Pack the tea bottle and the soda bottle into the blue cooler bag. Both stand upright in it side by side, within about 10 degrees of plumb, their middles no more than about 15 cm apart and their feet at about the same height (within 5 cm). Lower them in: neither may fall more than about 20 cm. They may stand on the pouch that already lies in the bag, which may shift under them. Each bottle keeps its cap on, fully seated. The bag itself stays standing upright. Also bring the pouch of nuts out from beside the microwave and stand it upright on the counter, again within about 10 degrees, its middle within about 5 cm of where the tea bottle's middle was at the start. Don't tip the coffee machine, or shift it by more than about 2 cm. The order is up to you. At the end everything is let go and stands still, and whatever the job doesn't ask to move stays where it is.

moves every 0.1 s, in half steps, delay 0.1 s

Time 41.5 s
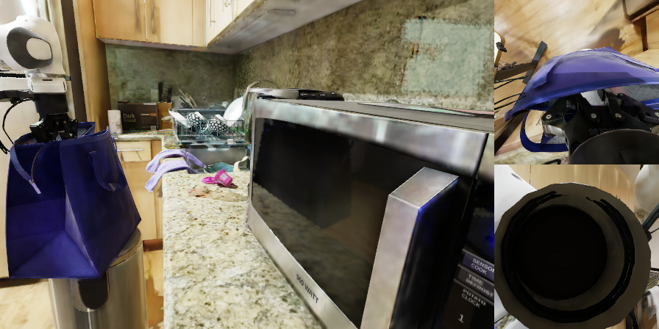C516 R372542438504600502516498599045e365443322

R529362529495498505500
R556400544495496505500
R580432556496496507500
R586460561496496507500
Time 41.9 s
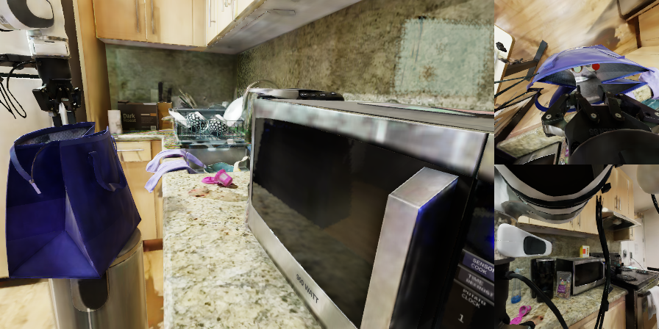C516 R379523442505600502516497599045e366443322

R580476561494496508500
R554488551494496508500
R532488541496494509500
R513490530496494509500
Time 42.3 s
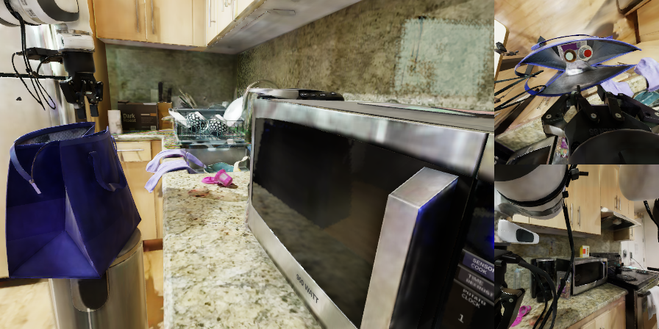C516 R390521448505600501517498599045e369448328

R501490518498494509500
R496490509498494509500
R495490504498496509500
R494490502496496507500
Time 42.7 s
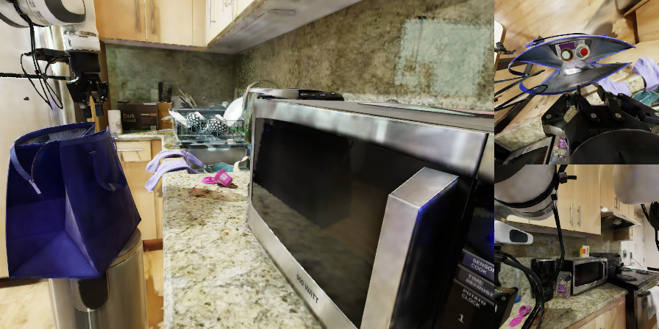C516 R391521450505600501517498599045e370450330

R496492501496496507500
R499494502498496507500
R501498504
hold
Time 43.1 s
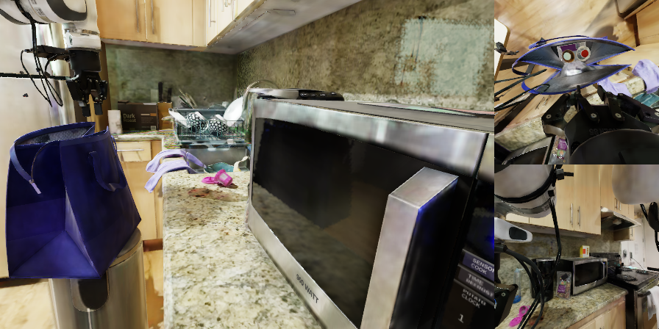C516 R391520450502600500515500599045e370451331

hold
hold
R496498499
R495498497
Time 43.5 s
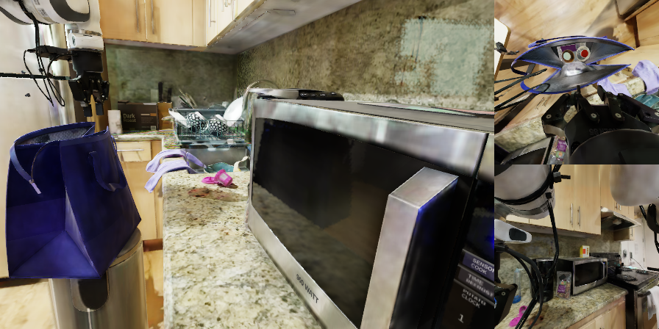C516 R391520450501600500515500599045e371452332

hold
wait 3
R512500492499498498500
R523498487497496497500
R554498472494488493500
